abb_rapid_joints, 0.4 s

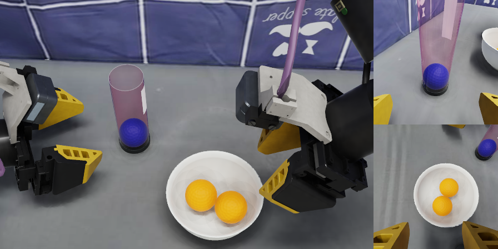R joints 32 94 71 -41 -32 -47, 275 -37 140, 4 64 -76, 100 -6 -1, 44. L joints 2 114 43 31 66 33, 380 174 56, 35 -90 -26, -93 -38 5, 75. Camera 7 49 583, 59 -1 -81, -1 -100 0
T_ROB_R: MoveAbsJ [31.8,93.6,70.5,-41.1,-32.0,-46.8], vmax, fine, tool0;
T_ROB_R: g_MoveTo 43.9;
T_ROB_L: MoveAbsJ [1.9,113.8,43.3,31.4,65.9,33.5], vmax, fine, tool0;
T_ROB_L: g_MoveTo 75.3;

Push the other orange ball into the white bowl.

T_ROB_R: g_MoveTo 44.7;
T_ROB_L: MoveAbsJ [2.8,111.2,42.3,32.3,64.7,32.7], vmax, fine, tool0;
T_ROB_L: g_MoveTo 75.4;
